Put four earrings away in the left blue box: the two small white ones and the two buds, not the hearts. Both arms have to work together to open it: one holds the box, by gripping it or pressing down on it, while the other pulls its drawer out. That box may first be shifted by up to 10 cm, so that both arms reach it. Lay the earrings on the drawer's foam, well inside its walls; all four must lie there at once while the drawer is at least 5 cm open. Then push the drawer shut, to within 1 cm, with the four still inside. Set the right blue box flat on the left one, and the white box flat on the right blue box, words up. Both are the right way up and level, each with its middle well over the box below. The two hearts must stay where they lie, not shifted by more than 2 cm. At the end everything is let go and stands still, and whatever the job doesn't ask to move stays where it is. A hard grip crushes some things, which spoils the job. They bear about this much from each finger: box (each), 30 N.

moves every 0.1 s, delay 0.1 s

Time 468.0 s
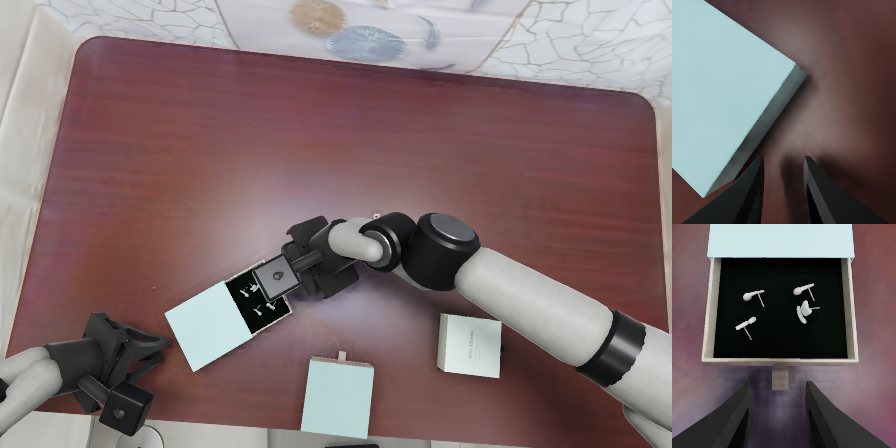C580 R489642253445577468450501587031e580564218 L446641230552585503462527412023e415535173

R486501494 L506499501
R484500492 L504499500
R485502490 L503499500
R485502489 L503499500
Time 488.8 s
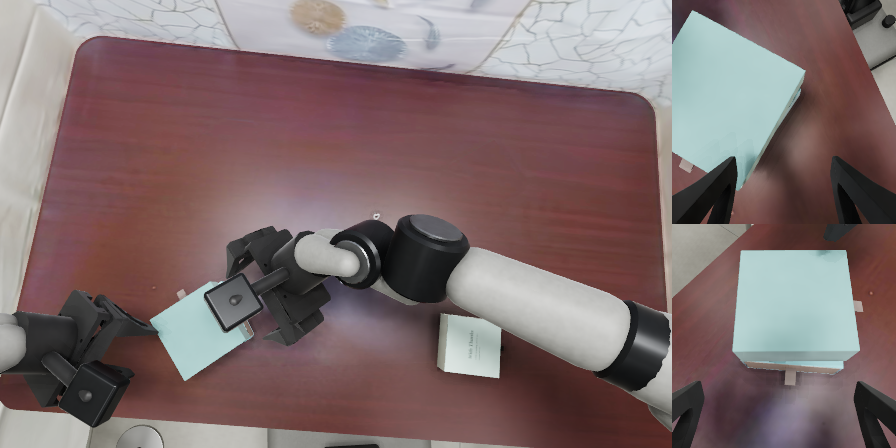C580 R479624245440568459444501583089e581555222 L445624232547586480454505411071e415527175

R514499497502495500500 L498496511502500502518
R514500496502495500500 L498496511502501502507
R515500495502494500500 L498495511502501502500
R514500494502494500500 L498496511502500502500
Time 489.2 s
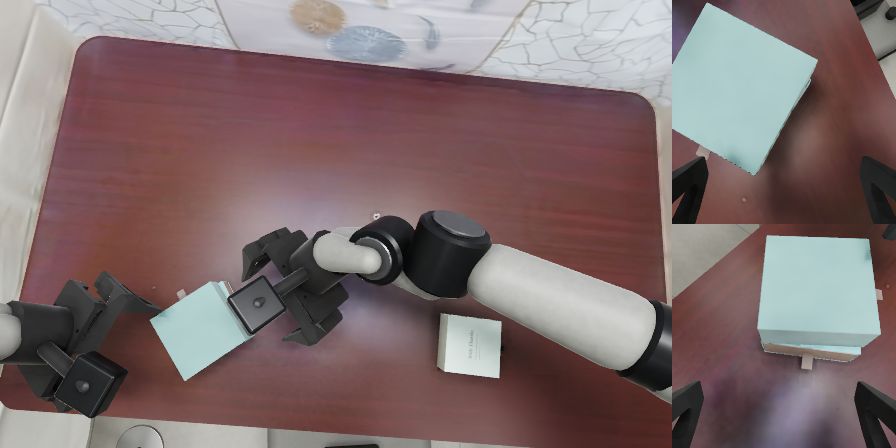C580 R484624244442569456440501580089e584554221 L445622235545587481453505412089e415527175

R508499496501496500500 L498497508
R508500496501495500500 L498497508502500502500
R511500495501494501500 L497496510
R515501496502494500500 L497495512502500502500
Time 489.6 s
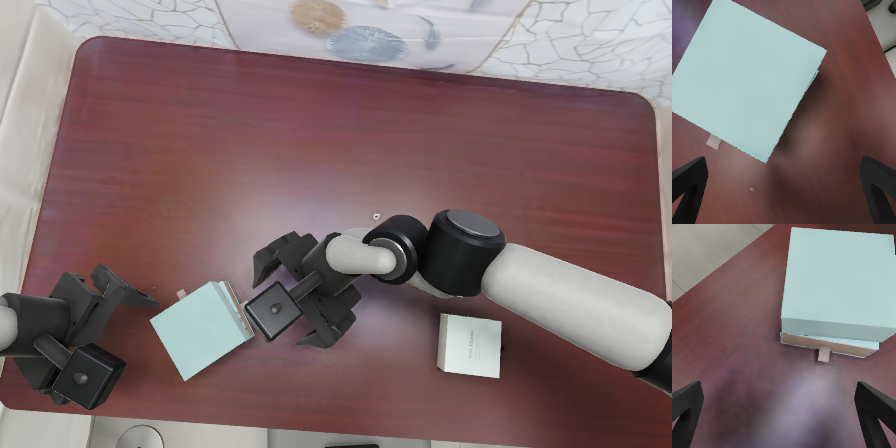C580 R488624242444568453435500576089e586553221 L444622237543589482453505412089e415527176

R517502497502495499500 L498495512503500502500
R515501496502494500500 L498495511503500502500
R515501495501494500500 L497495512502500502500
R515501495501494500500 L498495513502500502500
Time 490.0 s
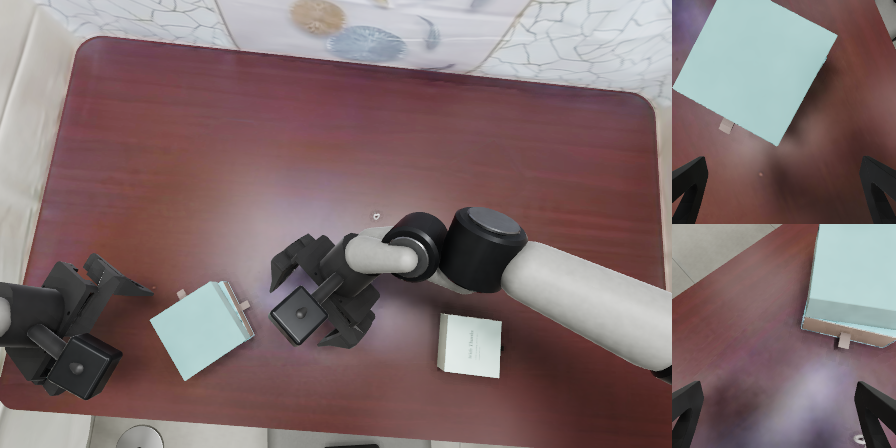C580 R494625241448569450431500572089e589552220 L443620241541590484453506412089e415527176

R515502496502494500500 L498495512502500502500
R515502496502494500500 L497496511502500502500
R515502496501495499500 L496496512502500503500
R516502496501495499500 L496495512502500503500
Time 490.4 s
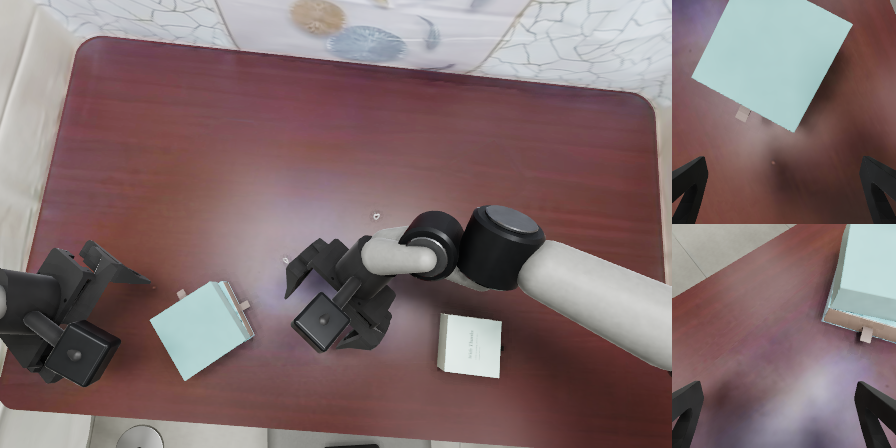C580 R500625240451569447427500568089e591551219 L442619244539591486453506412089e415528177

R516502496502494499500 L498495512503500502500
R516502496502494499500 L497495512503500502500
R516502496501494500500 L497495512502500502500
R516502496501494500500 L497495512502500502500
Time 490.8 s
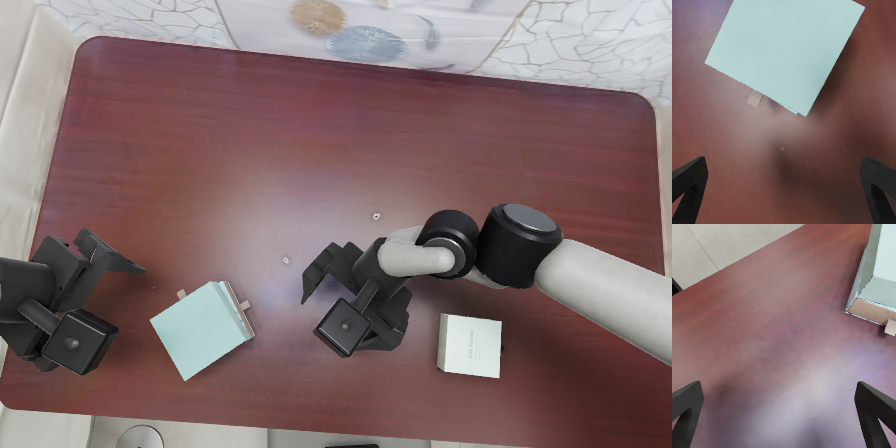C580 R506626238455570445422499563089e593550218 L441617248536592488452507413089e415528178

R516503496501495500500 L497495512502500502500
R515502496501495500500 L497495511502500502500
R515502496501495499500 L497495511502500502500
R516502497502494499500 L497495512502500503500
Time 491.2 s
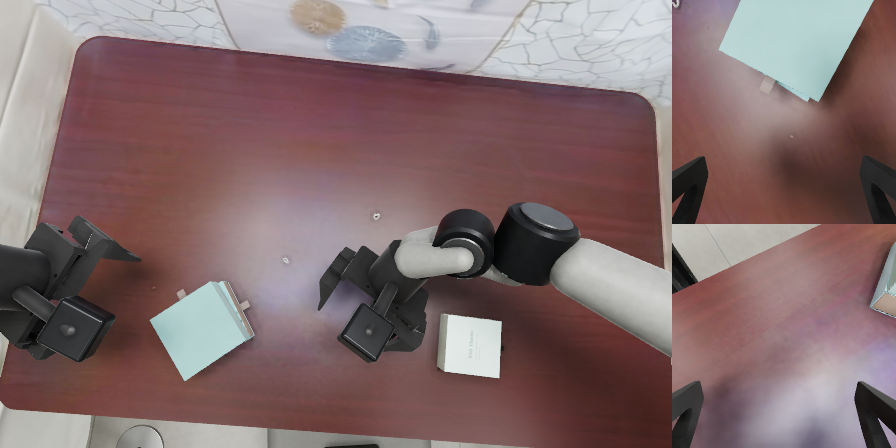C580 R512627237458570442419500558089e595549217 L440616251534593489451508413089e416529179

R516501496502494500500 L496495512503500503500
R516501496501494500500 L497495512503500502500
R516502496501494500500 L497495512502499502500
R516502497502495500500 L498495512502500502500
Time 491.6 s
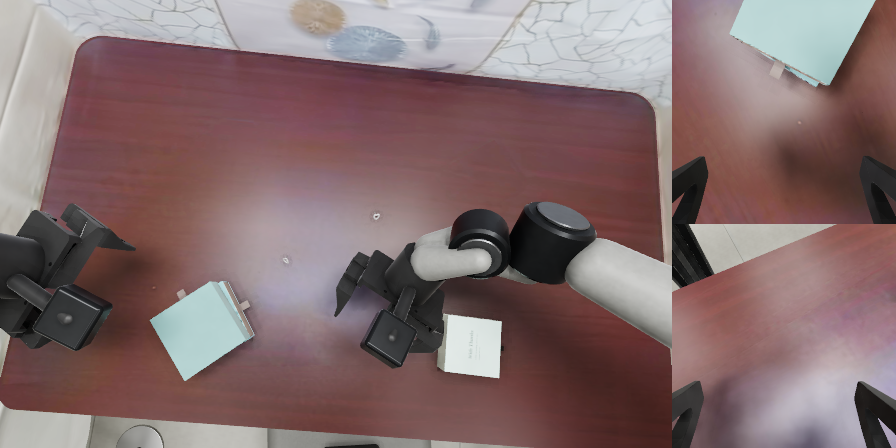C580 R517628236462571440415499552089e597548217 L438614254531595491451508413089e416529179

R515502497502495500500 L497495512502500502500
R516501497501495499500 L497494511502500502500
R515501496501494499500 L497494511502500502500
R515501497501494500500 L498495512503500502500
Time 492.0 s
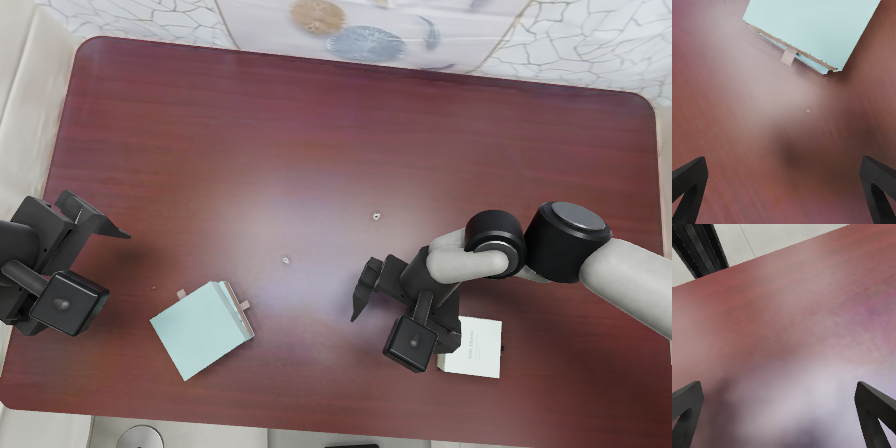C580 R523628234466571439412499548089e598547216 L437613258529595493451509413089e416530181

R516502497501494500500 L497495512503500502500
R516502497501495500500 L497495512502500502500
R516502497502495500500 L497494512502500502500
R516501497502494500500 L498494512502500502500
